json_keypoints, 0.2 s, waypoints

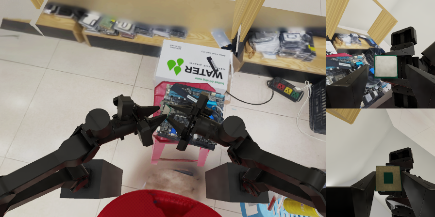R 191 -10 214, 41 91 1, -73 33 -60, 32. L 183 23 224, 43 -89 -14, -68 -42 60, 51. Camera -36 11 840, 35 0 -94, 2 -100 1
{"right": {"points": [141.2, -119.3, 213.8, 209.6, -18.6, 230.1, 171.6, -1.3, 198.8]}, "left": {"points": [132.0, 130.1, 240.7, 159.1, 8.0, 245.4, 207.4, 37.7, 202.9]}}

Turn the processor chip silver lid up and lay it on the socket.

{"right": {"points": [141.2, -119.3, 213.8, 197.9, -13.3, 220.5, 183.3, -6.6, 208.4]}, "left": {"points": [135.6, 122.4, 239.9, 162.6, 0.0, 245.2, 212.0, 30.6, 201.6]}}
